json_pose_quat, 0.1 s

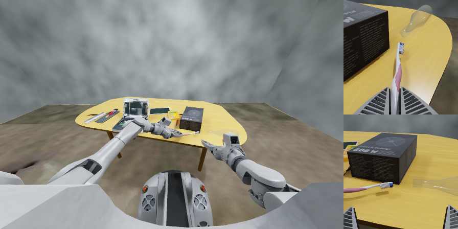R 190 -230 122, 89 0 -45, 0 -100 0, 119. L 335 -52 45, 28 -81 -51, -94 -33 0, 12. Base. Camera -236 24 572, 86 -1 -52, -1 -100 0
{"right": {"position": [0.190, -0.230, 0.122], "rotation": [0.001, 0.850, 0.002, 0.526], "gripper": 0.119}, "left": {"position": [0.335, -0.052, 0.045], "rotation": [0.287, 0.710, -0.502, 0.403], "gripper": 0.012}, "base": [0.000, 0.000, 0.000]}

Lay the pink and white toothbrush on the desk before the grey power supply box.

{"right": {"position": [0.190, -0.229, 0.122], "rotation": [0.001, 0.851, 0.002, 0.526]}, "left": {"position": [0.339, -0.065, 0.044], "rotation": [0.295, 0.703, -0.509, 0.400], "gripper": 0.000}}
